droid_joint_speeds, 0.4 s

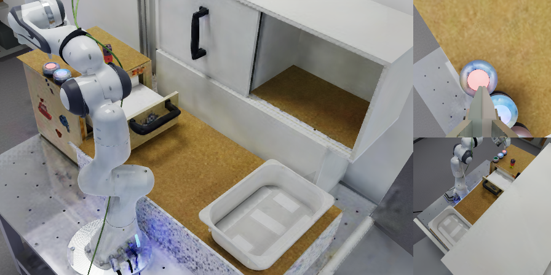R joints 43 3 34 -87 -5 99 63, 586 -155 320, 16 -10 -98, -49 -87 1, 0. Camera -920 620 1294, 49 -58 -65, -73 -68 5

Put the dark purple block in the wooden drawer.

[0.00, 0.00, 0.00, -0.01, 0.00, 0.01, 0.00, 1.00]
